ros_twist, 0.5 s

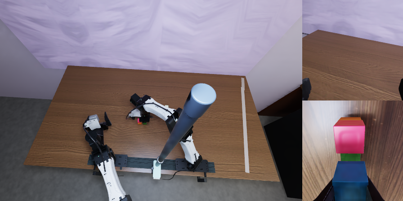R 273 60 71, 0 0 -100, 100 1 0, 24. L 223 336 206, 95 29 -11, 29 -95 7, 96. Camera -100 18 1009, 49 1 -87, 5 -100 2

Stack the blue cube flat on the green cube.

right_twist: {linear: {x: 0.000, y: -0.001, z: -0.014}, angular: {x: 0.00, y: 0.00, z: 0.00}}
right_gripper: {position: 0.000}
left_twist: {linear: {x: 0.000, y: 0.000, z: 0.000}, angular: {x: 0.00, y: 0.00, z: 0.00}}
left_gripper: {position: 0.096}
